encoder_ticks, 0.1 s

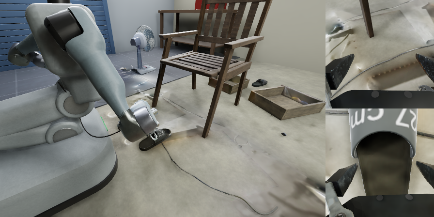R joints -43 57 -44 91 94 -25 58, 298 -106 27, 17 0 -98, 10 -99 1, 101. L joints 120 -59 -47 -114 -24 7 16, 288 323 230, 76 -24 -60, -30 -95 0, 101. Camera -50 -777 783, 46 70 -54, 84 -55 0
1557,2691,1544,3079,3117,1760,2707,101,3409,1376,1511,749,1771,2126,2234,101

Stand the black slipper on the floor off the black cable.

1578,2693,1509,3063,3127,1782,2692,101,3409,1376,1511,749,1771,2126,2234,101
